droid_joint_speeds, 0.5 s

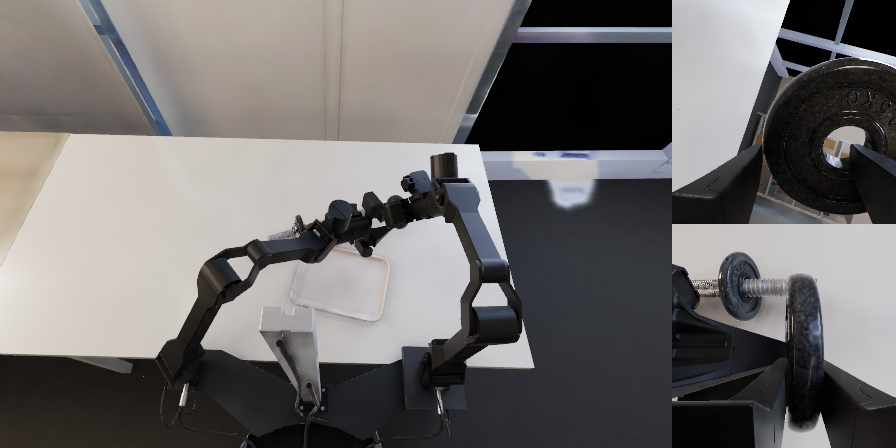R joints 3 92 75 -47 -19 -14, 377 -229 196, 40 35 -85, 40 -90 -18, 11. L joints -49 130 84 34 17 -102, 374 -205 154, 39 -90 -20, 32 -7 94, 48. Camera -125 -49 985, 50 -1 -86, 2 -100 2

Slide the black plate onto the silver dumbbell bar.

[0.00, 0.00, 0.00, 0.00, 0.00, 0.00, 1.00, 0.07, -0.35, -0.19, -0.29, -0.08, -0.13, 0.46]
